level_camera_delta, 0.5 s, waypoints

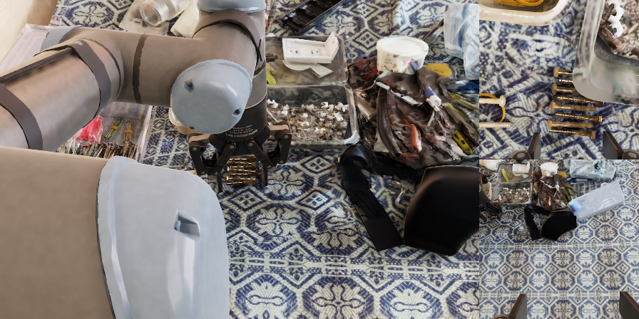R 305 299 207, 0 88 47, 100 1 -3, 88. L -3 751 550, 4 99 -12, 99 -2 14, 62. Camera 769, -1 79 62, 100 1 0

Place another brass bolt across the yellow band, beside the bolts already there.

L500503499500502500460
